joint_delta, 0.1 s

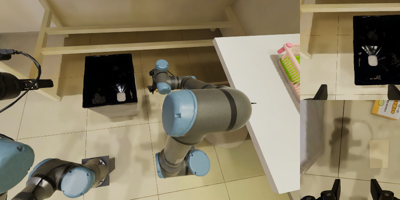R joints 87 -66 117 -135 -89 -9, 497 -167 -373, -8 1 -100, 11 -99 -2, 48. L joints 72 -126 111 -101 -80 -16, 373 345 80, 49 0 -87, 0 -100 -1, 88. Camera 112 -12 512, 34 -10 -93, -13 -99 6

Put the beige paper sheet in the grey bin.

R471587533389493464499
